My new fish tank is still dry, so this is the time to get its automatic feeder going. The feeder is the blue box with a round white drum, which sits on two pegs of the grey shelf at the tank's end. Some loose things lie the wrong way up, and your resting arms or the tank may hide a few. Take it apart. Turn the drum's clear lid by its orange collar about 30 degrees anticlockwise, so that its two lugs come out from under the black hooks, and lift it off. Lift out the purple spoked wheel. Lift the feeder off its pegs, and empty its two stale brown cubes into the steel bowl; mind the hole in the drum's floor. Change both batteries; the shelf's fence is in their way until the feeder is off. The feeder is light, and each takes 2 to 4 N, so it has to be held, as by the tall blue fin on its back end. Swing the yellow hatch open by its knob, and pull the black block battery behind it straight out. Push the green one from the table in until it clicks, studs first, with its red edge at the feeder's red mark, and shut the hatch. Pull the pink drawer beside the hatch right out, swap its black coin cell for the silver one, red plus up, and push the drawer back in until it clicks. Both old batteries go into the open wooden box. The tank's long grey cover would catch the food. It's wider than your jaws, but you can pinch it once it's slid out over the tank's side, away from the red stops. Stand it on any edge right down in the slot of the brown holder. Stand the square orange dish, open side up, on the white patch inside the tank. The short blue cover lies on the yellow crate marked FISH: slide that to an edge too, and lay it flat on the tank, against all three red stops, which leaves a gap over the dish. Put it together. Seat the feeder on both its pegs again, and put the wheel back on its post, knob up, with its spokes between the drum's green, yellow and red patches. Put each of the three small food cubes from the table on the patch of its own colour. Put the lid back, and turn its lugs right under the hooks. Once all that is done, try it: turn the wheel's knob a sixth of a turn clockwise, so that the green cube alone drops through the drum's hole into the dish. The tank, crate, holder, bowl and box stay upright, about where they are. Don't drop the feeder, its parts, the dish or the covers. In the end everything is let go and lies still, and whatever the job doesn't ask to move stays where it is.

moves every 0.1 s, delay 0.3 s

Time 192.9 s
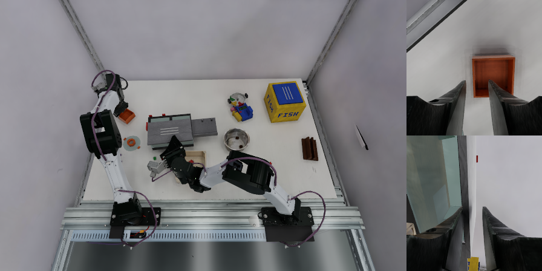C560 R461710371447509585499401510020 L387727419454582535558498581027

hold
R500500500500500500483
R500500500500500500482
R500500500500500500490
R500500500500500500493
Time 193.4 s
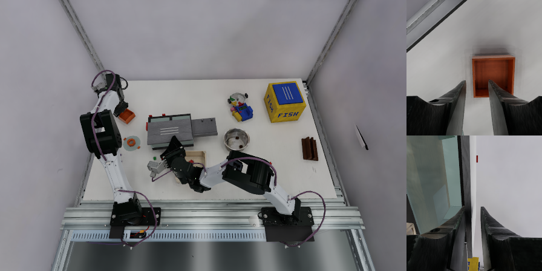C560 R461710371447509585499401510014 L387727419454582535558498581027

R500500500500500500493
R500500500500500500493
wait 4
R501496497
R503491495499501499493
R505484488499502498493
R506476482498502497493
R523472481495506497493
R537470481492510499493
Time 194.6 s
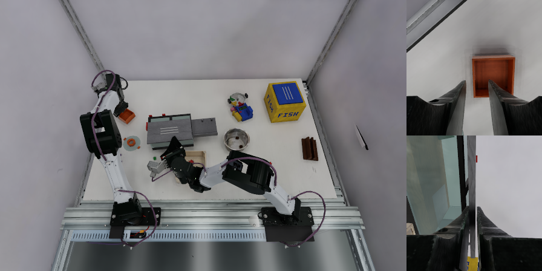C560 R461710371448510585499401511007 L387727419454582535558498581027

R562470486487516500493
R580472493483521501493
R591477496481524503493
R596483497480525504493
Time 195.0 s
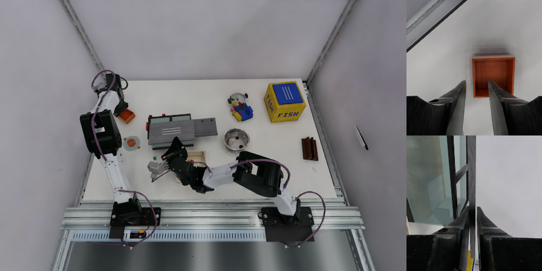C560 R466703367451516586496401516007 L387727419454582535558498581027

R599494500480526506493
R600503499480526506493
R599511496480525507493
R597514495480524508493
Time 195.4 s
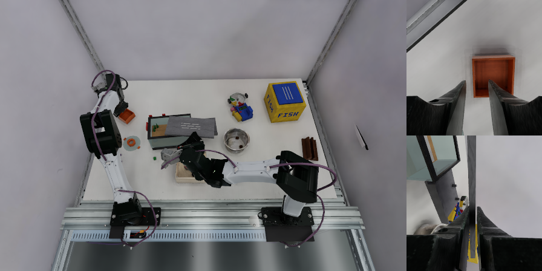C560 R491690366466529590511407534007 L387727419454582535558498581027

R594516493480523510493
R591517492480522511493
R587518491480520511493
R585519490479519511493
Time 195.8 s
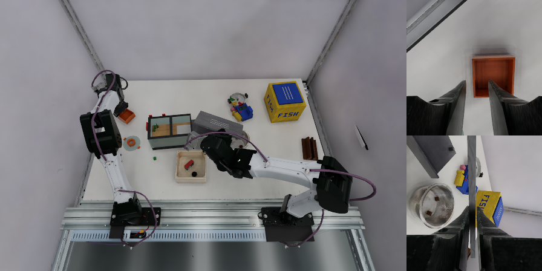C560 R516688368482540590529415544007 L387727419454582535558498581027

R582519490479518511493
R579518490479517512493
R575518490479516512493
R572516491480514513493
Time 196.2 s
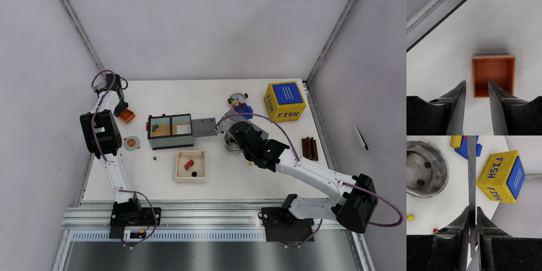C560 R544688369496552585552429547007 L387727419454582535558498581027

R569511493481515515493
R567505496483516517493
R566505498484519521493
R565510500484521523493
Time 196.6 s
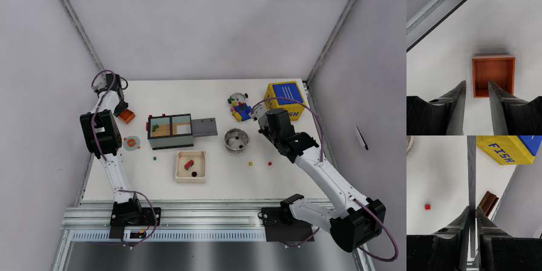C560 R572692369508567574573446542007 L387727419454582535558498581027

R561517499483524526493
R557518498485526528493
R551516501488525527493
R548514502491525526493
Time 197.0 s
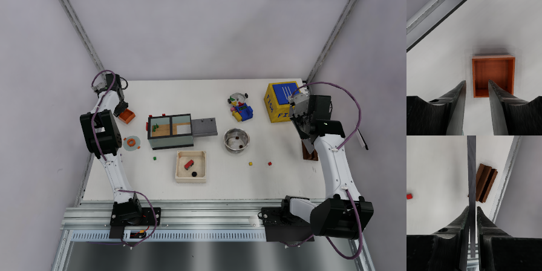C560 R598692369514579560592467522007 L387727419454582535558498581027

R532517503494518519493
R518521503496512514493
R501522500497505509493
R495520500499501506493
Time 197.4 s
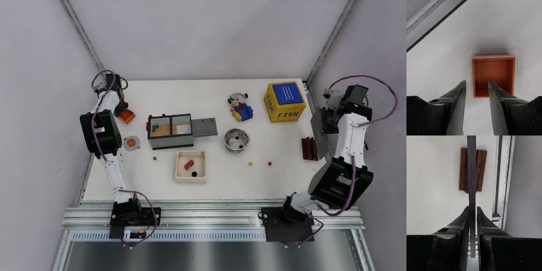C560 R622696371512588546599492491007 L387727419454582535558498581027

R494519499499499505493
R494520498498499504493
R495514499499499503493
R496510500
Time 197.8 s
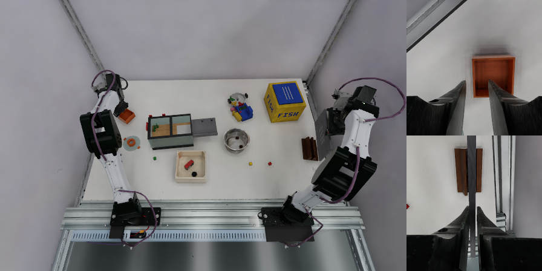C560 R623700371509589544599496486007 L387727419454582535558498581027

R496509500
R496508500
R496508499
R496508499499499503493
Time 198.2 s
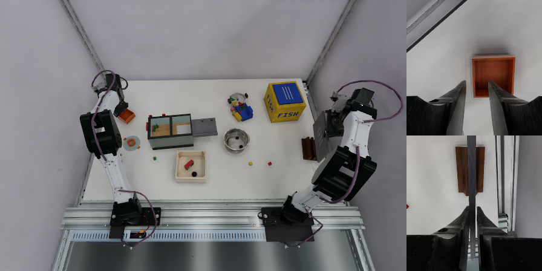C560 R623702371508590544599497487007 L387727419454582535558498581027

R496508499
R497505500
R499504500
R500503500
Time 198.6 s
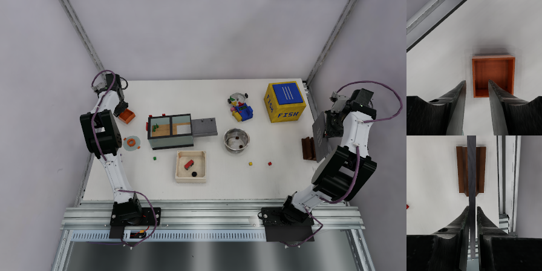C560 R622703370507590543599498487007 L387727419454582535558498581027

R500502500
hold
hold
hold
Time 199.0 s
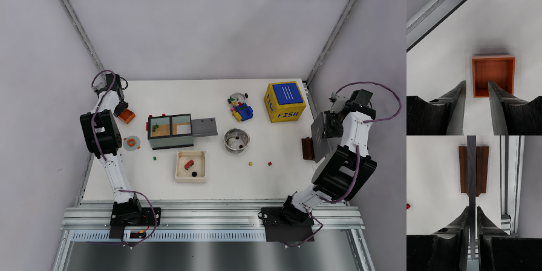C560 R622704371506590543599500487007 L387727419454582535558498581027

hold
R501504500
R501508500501501499493
R501512500
R501513500
R502509501
R503507503
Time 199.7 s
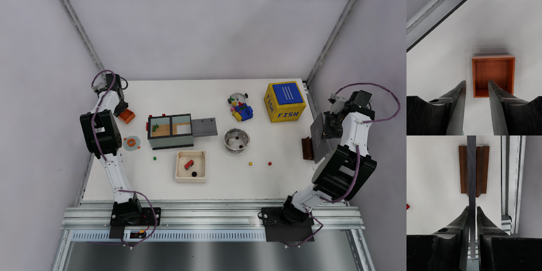C560 R622706370505590543599500487007 L387727419454582535558498581027

R503507502
R502507502
R502504502
R502504502
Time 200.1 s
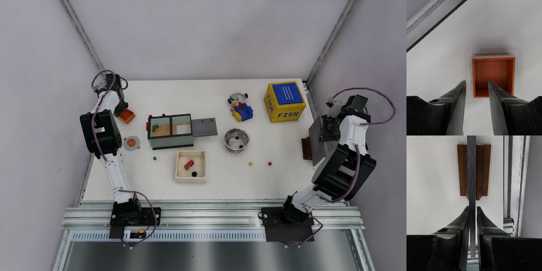C560 R622711370506590543599500487007 L387727419454582535558498581027

R502504502
R502505502501501500493
R501505501
R501505500500501500493
